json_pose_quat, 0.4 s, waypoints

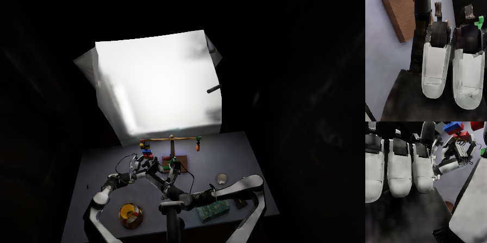R 422 40 324, 85 -21 -48, -24 -97 0, 66, tips 41 113 69, 43 20 77, 27 72 3, 40 72 -13, 54 69 -27. L 573 154 101, 92 -27 -28, -28 -96 0, 52, tips 29 -102 69, 26 -24 72, 28 -67 7, 43 -64 -4, 59 -60 -15. Camera -71 -33 1175, 65 -4 -76, -9 -100 -3
{"right": {"position": [0.422, 0.040, 0.324], "rotation": [0.061, 0.855, -0.107, 0.504], "gripper": 0.066, "thumb": [0.041, 0.113, 0.069], "index": [0.043, 0.020, 0.077], "middle": [0.027, 0.072, 0.003], "ring": [0.040, 0.072, -0.013], "little": [0.054, 0.069, -0.027]}, "left": {"position": [0.573, 0.154, 0.101], "rotation": [0.084, 0.791, -0.113, 0.596], "gripper": 0.052, "thumb": [0.029, -0.102, 0.069], "index": [0.026, -0.024, 0.072], "middle": [0.028, -0.067, 0.007], "ring": [0.043, -0.064, -0.004], "little": [0.059, -0.060, -0.015]}}

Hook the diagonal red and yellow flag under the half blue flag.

{"right": {"gripper": 0.071, "thumb": [0.041, 0.112, 0.069]}, "left": {"position": [0.568, 0.153, 0.091], "rotation": [0.080, 0.790, -0.115, 0.597], "gripper": 0.034}}
